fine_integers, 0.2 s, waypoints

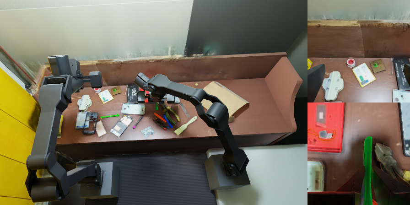R 358 7 65, 32 -5 -94, -9 -100 2, 6. L 352 314 295, 78 1 -62, 0 -100 -2, 86. Camera -138 41 854, 52 -2 -85, -7 -100 -2
35777,695,6455,30601,-1280,5145,571,35239,31377,29478,-28143,103,-13606,8600

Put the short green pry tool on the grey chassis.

36579,-232,6291,30579,-1238,5235,0,35239,31378,29481,-28143,100,-13607,8600
